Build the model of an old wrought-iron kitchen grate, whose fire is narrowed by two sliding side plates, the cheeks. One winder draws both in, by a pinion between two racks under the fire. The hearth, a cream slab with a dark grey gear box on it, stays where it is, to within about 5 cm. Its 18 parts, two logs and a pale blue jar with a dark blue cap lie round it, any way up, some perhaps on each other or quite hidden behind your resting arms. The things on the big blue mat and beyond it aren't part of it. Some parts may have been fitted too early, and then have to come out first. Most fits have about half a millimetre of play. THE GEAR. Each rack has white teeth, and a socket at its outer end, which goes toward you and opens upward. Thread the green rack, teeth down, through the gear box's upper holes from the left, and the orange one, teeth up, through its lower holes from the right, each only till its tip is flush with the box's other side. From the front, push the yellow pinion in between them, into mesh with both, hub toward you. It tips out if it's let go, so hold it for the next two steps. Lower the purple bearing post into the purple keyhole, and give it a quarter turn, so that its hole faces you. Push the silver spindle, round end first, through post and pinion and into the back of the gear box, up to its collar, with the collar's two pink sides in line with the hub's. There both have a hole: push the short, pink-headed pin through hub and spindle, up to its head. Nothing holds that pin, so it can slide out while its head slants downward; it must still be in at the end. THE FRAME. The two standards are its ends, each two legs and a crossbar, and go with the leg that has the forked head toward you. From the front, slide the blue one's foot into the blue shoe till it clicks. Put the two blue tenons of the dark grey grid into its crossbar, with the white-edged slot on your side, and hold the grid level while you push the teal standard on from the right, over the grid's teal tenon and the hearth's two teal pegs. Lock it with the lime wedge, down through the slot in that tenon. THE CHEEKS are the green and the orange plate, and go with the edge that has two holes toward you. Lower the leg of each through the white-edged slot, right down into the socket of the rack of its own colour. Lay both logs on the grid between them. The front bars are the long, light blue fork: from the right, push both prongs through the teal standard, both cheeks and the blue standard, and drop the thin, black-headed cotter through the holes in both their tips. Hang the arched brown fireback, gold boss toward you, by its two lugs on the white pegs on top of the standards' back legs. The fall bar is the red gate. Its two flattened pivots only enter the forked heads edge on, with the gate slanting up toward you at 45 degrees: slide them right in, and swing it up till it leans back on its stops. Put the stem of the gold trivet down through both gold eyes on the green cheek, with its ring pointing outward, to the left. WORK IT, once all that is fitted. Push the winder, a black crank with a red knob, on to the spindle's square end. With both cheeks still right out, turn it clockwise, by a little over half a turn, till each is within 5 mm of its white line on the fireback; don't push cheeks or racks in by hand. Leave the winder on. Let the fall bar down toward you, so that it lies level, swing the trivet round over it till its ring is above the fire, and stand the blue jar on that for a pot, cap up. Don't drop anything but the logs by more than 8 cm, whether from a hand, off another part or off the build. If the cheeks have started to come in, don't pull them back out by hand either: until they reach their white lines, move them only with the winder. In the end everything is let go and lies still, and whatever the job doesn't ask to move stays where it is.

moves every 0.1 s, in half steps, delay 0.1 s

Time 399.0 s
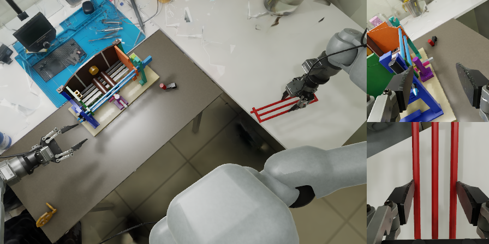C574 R591752334477595478465513593051e640638280 L423729305575533557543542420050e392670185

R383490467483516499490e481494555 L627530511517538530500e492522536
R385494466483514499490 L630528510517540530500e490532540
R384500466483512499490 L627524513516536527500
R383502467482514500490 L618522511514534526500
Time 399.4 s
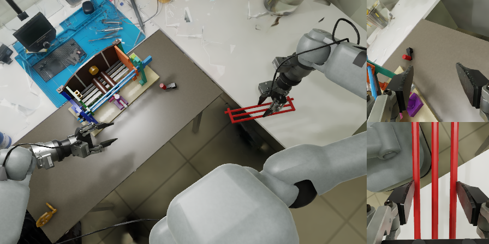C574 R568750329475592470479525594051e638640291 L447737308579546541509557418050e390673193

R383502467482514500490e485546575 L601520505511530523500
R384502470482512500490e479552578 L589518504511526518500e497526545
R387502467480512500490 L567512503508520515500e498532532
R385502466479514501490 L556508502507516510500
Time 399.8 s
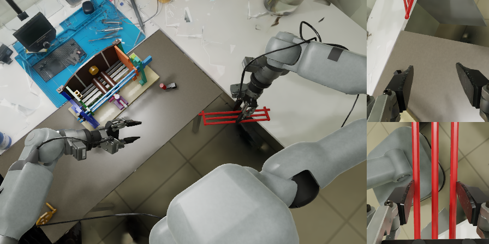C574 R544751323472588461490538592051e635650306 L466742309577557529483563424050e389674204

R386502471478514501490e415456588 L540506503505512509500
R389506473476514500490e398450591 L532506502504508506500
R393508474474514499490 L517502501503504504500
R394506477473516501490 L507498499
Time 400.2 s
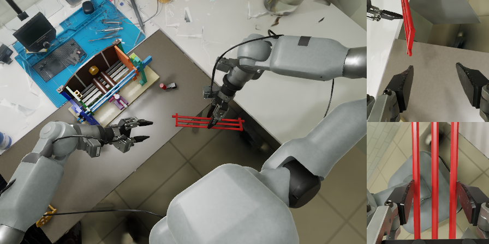C574 R520750317465579451501553585051e619646322 L474744310576560525473564428050e389676208

R398504483474514503490e389472563 Le500516496
R406502485476514504490e385468552 Le500520496
R423506490479512501490
R434506491481510502490
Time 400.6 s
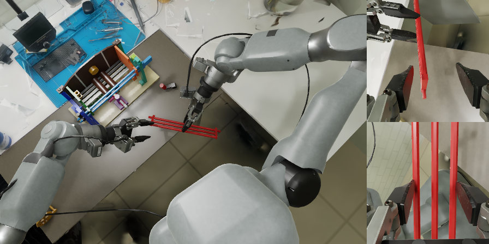C574 R499750313456568441508568572051e599641335 L474743310576560525473564428050e389678208

R445502494486508502490e430490523
R457502498490506502490e432480514
R471504500494506499490
R477502498494506499490
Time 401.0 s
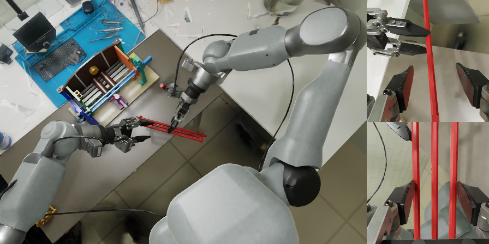C574 R488750312452561437511575565051e586640339 L474743310576560525473564428050e389679208

R486500498e472492503 Le501514498
R494500499e479490501 Le501514498
hold
hold
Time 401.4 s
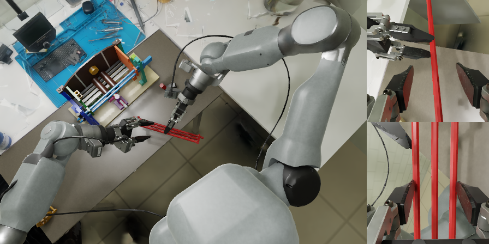C574 R486750311451560437512577563051e582639340 L474743310576560525473564428050e389680208

hold
hold
hold
hold
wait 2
